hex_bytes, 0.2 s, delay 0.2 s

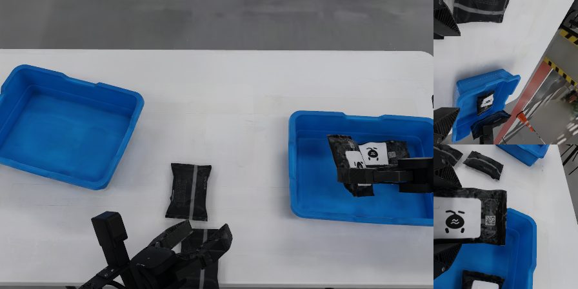R 251 712 314, -60 73 34, 80 52 30, 74. L -9 717 216, 63 39 67, 70 -66 -28, 96. Camera 845, 0 89 46, 100 0 0

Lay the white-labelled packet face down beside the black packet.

84C70885490A83E7E4B118AF84E85171A87F7931A5
